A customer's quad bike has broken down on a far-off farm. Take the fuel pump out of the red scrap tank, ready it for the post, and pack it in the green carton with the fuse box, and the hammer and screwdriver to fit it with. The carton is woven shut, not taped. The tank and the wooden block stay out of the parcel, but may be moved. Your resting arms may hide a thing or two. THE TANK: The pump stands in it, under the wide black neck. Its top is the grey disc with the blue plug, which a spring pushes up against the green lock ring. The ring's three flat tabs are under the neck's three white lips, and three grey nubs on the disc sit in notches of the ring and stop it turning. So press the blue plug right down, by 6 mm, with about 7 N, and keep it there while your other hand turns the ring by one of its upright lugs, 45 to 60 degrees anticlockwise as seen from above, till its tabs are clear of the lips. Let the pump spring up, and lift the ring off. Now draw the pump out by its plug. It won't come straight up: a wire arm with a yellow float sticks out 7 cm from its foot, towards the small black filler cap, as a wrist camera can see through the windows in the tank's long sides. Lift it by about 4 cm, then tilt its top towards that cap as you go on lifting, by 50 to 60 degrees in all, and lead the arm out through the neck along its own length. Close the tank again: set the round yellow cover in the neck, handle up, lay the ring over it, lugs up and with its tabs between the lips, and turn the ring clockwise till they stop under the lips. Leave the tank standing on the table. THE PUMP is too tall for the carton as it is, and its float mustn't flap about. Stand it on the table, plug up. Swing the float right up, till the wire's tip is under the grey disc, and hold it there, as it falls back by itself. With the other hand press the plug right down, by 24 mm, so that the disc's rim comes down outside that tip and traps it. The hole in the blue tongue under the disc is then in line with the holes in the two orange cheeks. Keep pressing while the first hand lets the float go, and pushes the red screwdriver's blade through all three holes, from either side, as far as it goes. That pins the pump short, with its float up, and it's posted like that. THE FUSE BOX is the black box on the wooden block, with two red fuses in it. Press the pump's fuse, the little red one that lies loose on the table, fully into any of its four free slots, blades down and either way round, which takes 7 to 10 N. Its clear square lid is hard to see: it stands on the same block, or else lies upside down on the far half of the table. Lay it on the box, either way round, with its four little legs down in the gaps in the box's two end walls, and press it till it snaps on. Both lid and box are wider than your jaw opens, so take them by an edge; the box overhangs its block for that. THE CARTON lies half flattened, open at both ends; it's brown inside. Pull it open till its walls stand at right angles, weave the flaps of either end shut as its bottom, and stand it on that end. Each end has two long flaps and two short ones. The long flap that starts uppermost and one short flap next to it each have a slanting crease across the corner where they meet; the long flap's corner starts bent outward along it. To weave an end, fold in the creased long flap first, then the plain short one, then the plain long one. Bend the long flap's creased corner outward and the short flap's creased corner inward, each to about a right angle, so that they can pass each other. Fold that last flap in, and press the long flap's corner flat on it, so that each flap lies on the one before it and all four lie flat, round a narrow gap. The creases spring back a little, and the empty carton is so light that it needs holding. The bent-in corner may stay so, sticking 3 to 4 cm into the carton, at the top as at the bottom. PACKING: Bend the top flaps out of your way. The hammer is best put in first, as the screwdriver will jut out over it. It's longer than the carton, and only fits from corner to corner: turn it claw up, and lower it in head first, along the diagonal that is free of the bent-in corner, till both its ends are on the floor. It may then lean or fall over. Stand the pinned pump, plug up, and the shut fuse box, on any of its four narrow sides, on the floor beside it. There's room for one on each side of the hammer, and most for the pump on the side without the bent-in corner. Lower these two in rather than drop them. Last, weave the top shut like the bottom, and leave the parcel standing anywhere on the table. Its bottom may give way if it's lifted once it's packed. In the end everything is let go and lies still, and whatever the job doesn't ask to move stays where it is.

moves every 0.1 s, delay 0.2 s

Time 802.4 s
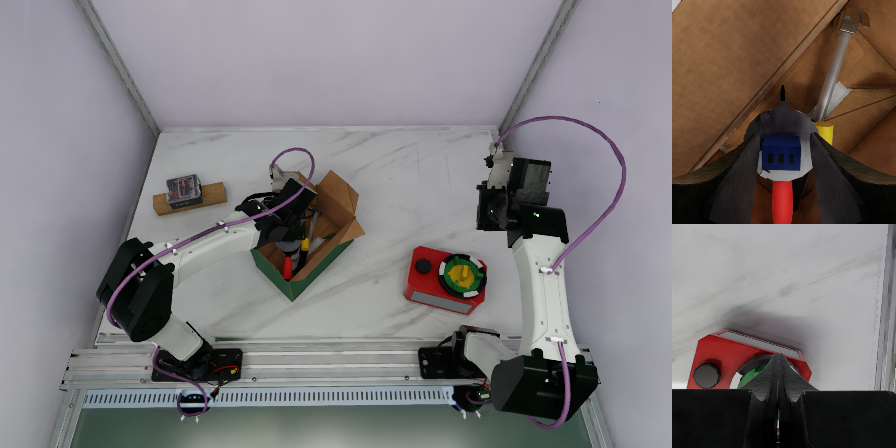C559 R580685366500572570600500500000 L470712374500575566600500500042

L496437496
L494436493497500503500
L484441492498495500485
L475449493498491498485
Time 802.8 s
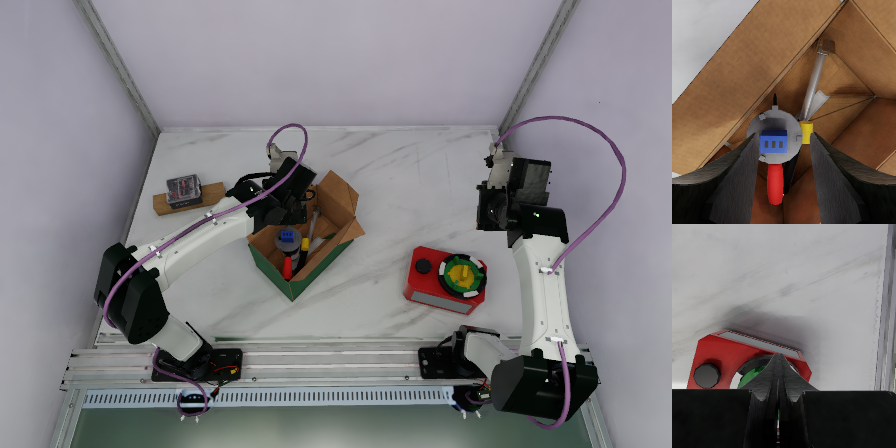C559 R580685366500572570600500500000 L472695376503573569600497500042

L451471498503477489481
L432483505510464480491
L418498510517455472509
L419507516523451468515
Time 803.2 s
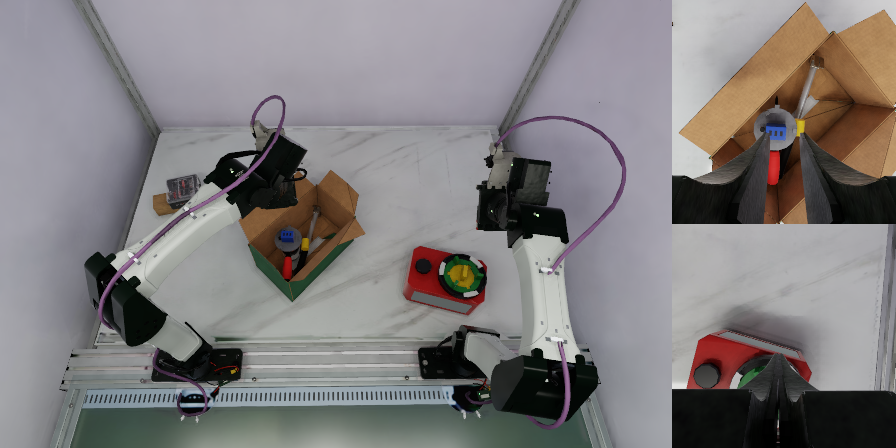C559 R580685366500572570600500500000 L466680377501570571599489509022

L426518525529452465527
L430523531533452465517
L431528534537454465524
L431525536541456466514
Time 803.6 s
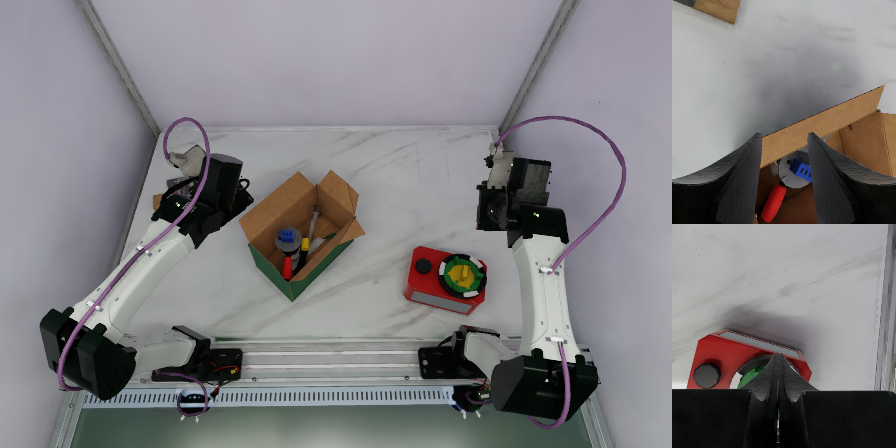C559 R580685366500572570600500500000 L439687377482559579577459548043

L432526536544459468512
L432525535546461470500
L438525534547465474500
L442525532546468477500
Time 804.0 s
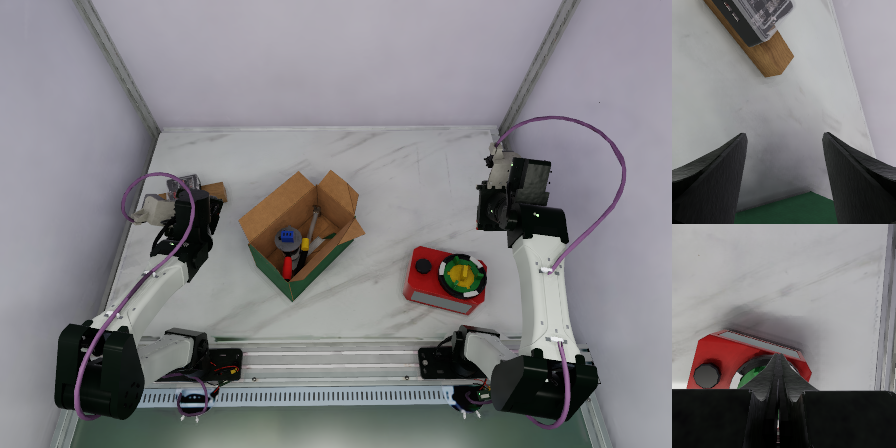C559 R580685366500572570600500500000 L416705382460544580535427558063

L446523530547472481500
L446525527547473483500
L458510520540479488500
L469496513533485492500
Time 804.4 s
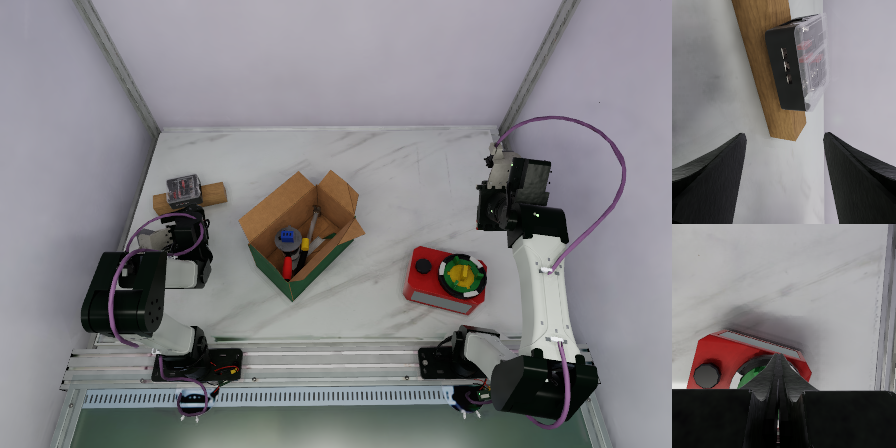C559 R580685366500572570600500500000 L401723388444533576504410543064

L481478509527491496500
L490469508519495499500
L494479505511497500500
L495491503505498500500
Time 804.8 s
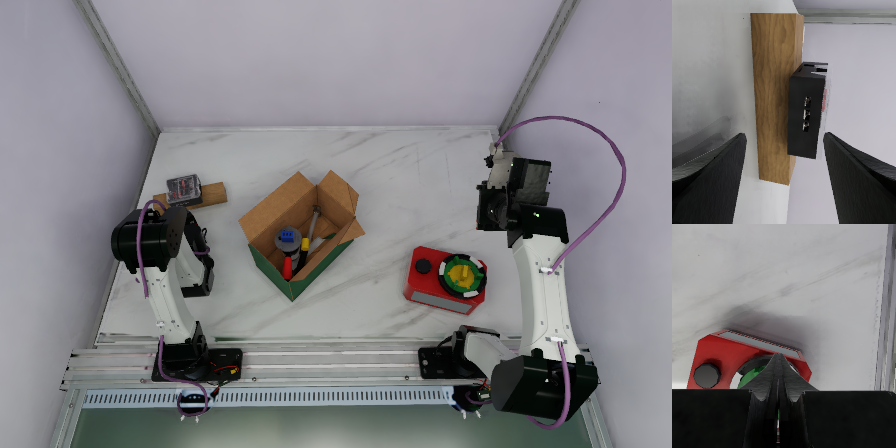C559 R580685366500572570600500500000 L394730391436522573492403522064

L495496502502498500500
L496498502
L496499502
L496499502
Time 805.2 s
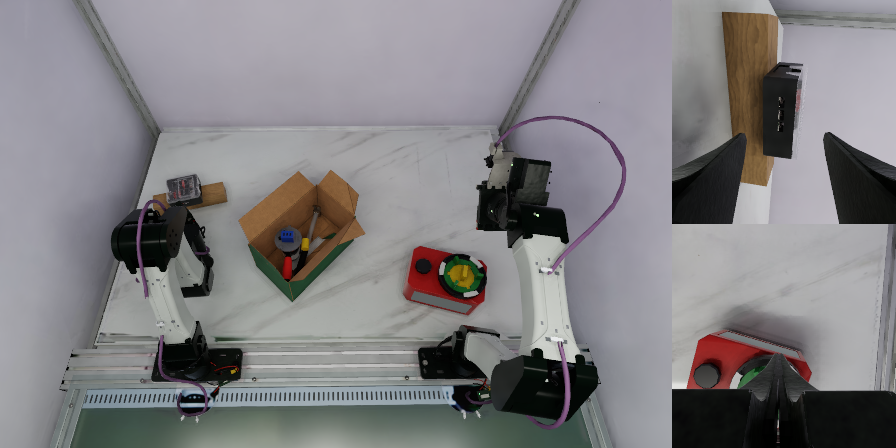C559 R580685366500572570600500500000 L393725392435515574492401513064

L496499502
L496500502
L496500502
L496500502
L496499502
L496499502
L497499502
L498499502
L498499502
L498500502
L498500502
L498500502
L498499503
L498499502
L498500502
L499500502
L499500502
L496502507499500499500
L492503513498501498500
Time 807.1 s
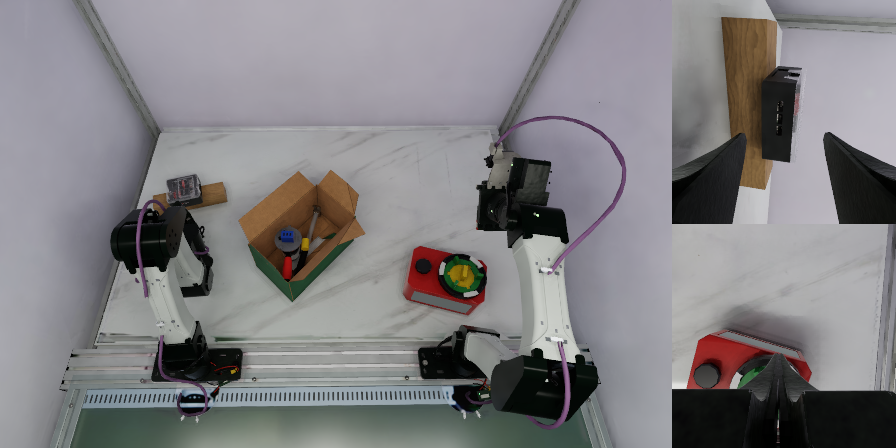C559 R580685366500572570600500500000 L392725392434515573492401513064

L489505517497501497500
L490507518495503497500
L497508513495504497500
L499508512496504497500
L500506511497504498500
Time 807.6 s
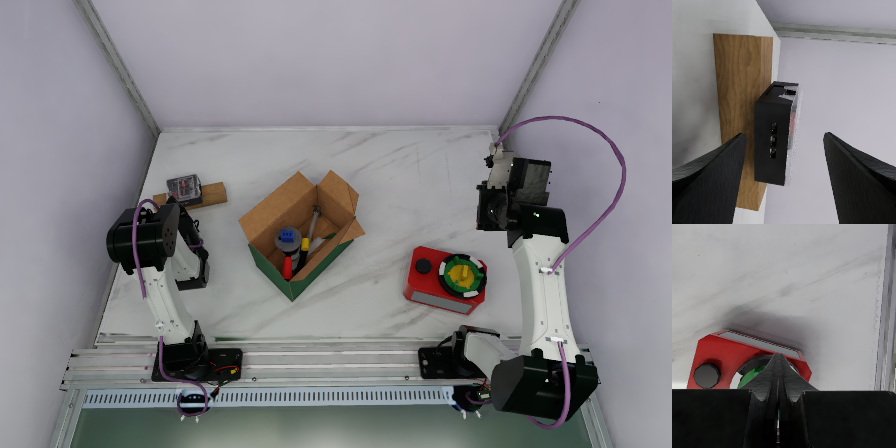C559 R580685366500572570600500500000 L388725396432516572490401513064

L500504510498504498500
L499504510498503499500
L500507509497503499500
L501506509498503499500
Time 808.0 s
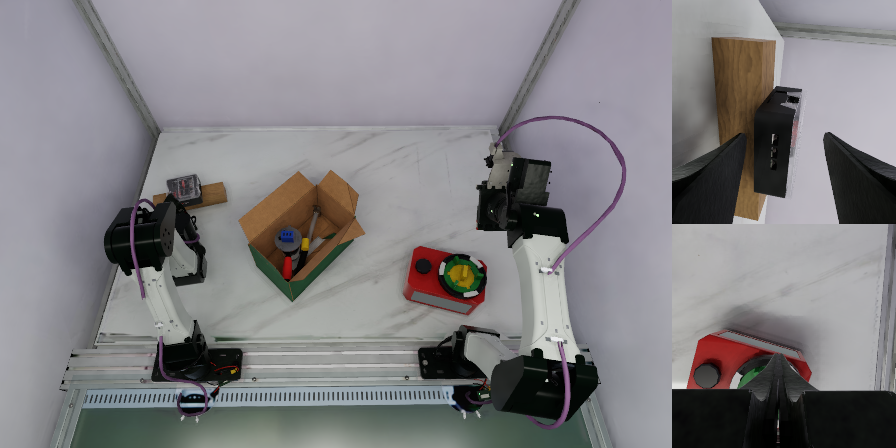C559 R580685366500572570600500500000 L386725398433518572489402514064

L500508509498503499500
L498510508497503499500
L499512507496503499500
L501512505496503499500
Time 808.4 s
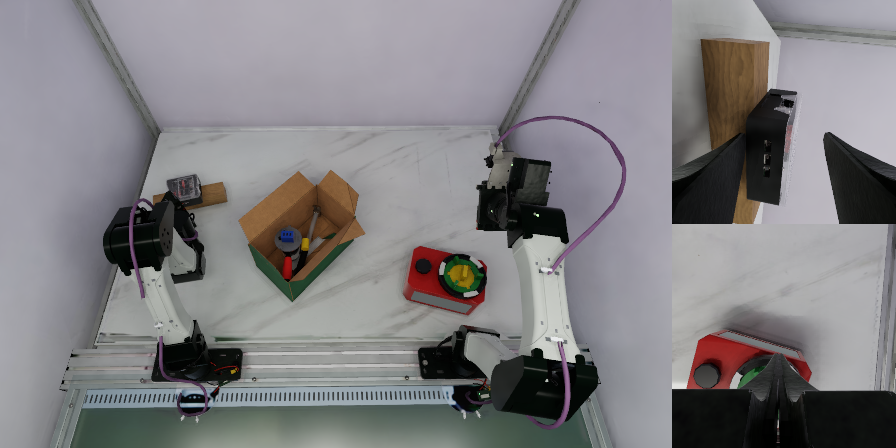C559 R580685366500572570600500500000 L385724400433517573489401513064

L503512504496503499500
L504512503496503499500
L504512503496503499500
L504511503496503499500
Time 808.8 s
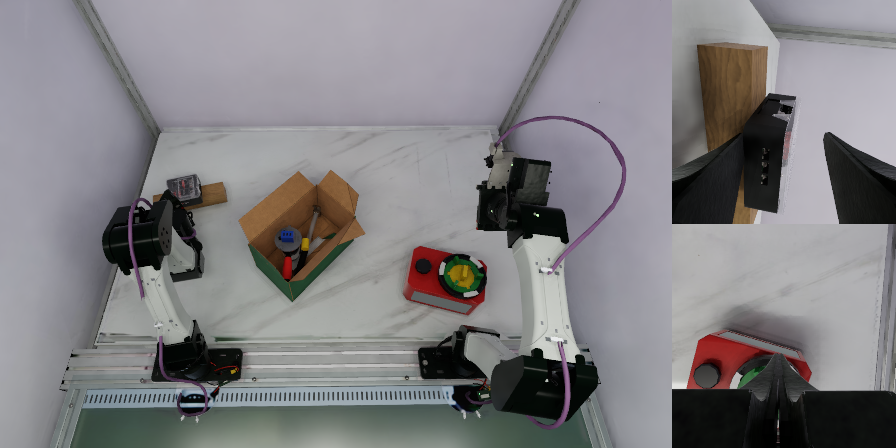C559 R580685366500572570600500500000 L384724401433517572488401513064

L504511503496503499500
L504511503496503499500
L503510503496503499500
L504510503497503499500
L503509503497502500500
L502508502497502500500
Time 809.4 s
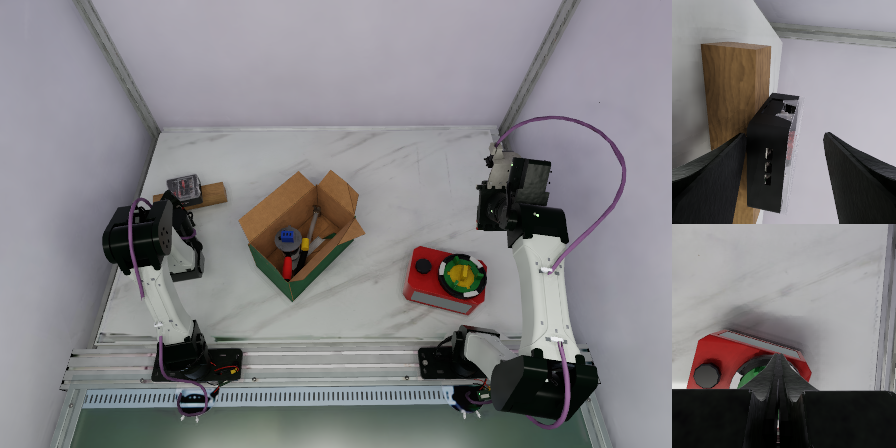C559 R580685366500572570600500500000 L385725401434518573488402514064

L502507502
L502506502
L502506502
L502506502
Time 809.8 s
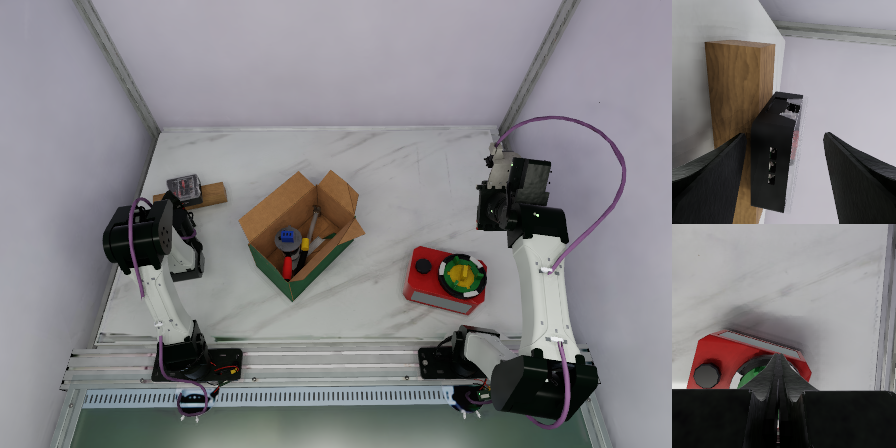C559 R580685366500572570600500500000 L385726401434519573488402515064

L502506502
L501505501
L501505500
L500503500
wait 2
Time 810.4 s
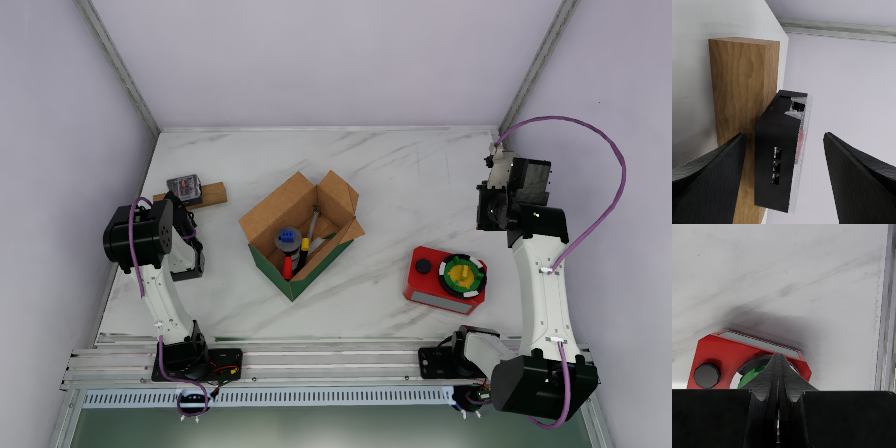C559 R580685366500572570600500500000 L385727401435520574488402516064

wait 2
L500501500500500501460
L500501500500500500460
L500500500500500500460
L501503499499500500461
